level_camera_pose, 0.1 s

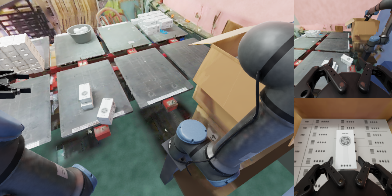R 661 464 554, -23 87 44, 89 0 46, 87. L -469 379 398, 76 44 48, 54 0 -84, 87. Camera 753, 0 77 64, 100 0 0
R665616388477587544589500546087 L383595349576544548554500416087

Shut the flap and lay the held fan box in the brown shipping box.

R667607385477587544589500546088
